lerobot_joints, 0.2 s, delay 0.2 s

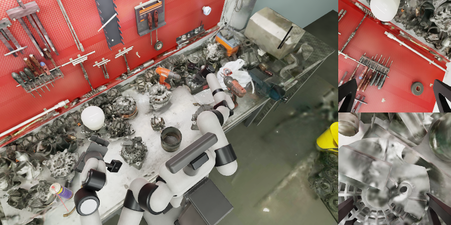R joints -20 43 9 -69 -21 36 -67, 497 -547 78, 35 6 -94, 42 -90 10, 76. L joints 46 69 127 -142 27 -37 -87, 279 253 454, 79 -1 -62, -32 85 -42, 89. Camera -135 204 1232, 40 -32 -86, -60 -80 2
{"right_j1.pos": -19.7, "right_j2.pos": 43.0, "right_j3.pos": 8.8, "right_j4.pos": -69.2, "right_j5.pos": -20.6, "right_j6.pos": 36.1, "right_j7.pos": -66.6, "right_grip.pos": 84, "left_j1.pos": 46.2, "left_j2.pos": 69.0, "left_j3.pos": 127.4, "left_j4.pos": -141.9, "left_j5.pos": 27.4, "left_j6.pos": -37.5, "left_j7.pos": -86.5, "left_grip.pos": 99}

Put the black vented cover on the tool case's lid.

{"right_j1.pos": -20.7, "right_j2.pos": 41.5, "right_j3.pos": 8.6, "right_j4.pos": -66.3, "right_j5.pos": -21.6, "right_j6.pos": 34.6, "right_j7.pos": -65.2, "right_grip.pos": 39, "left_j1.pos": 46.2, "left_j2.pos": 69.0, "left_j3.pos": 127.4, "left_j4.pos": -141.9, "left_j5.pos": 27.4, "left_j6.pos": -37.5, "left_j7.pos": -86.5, "left_grip.pos": 99}
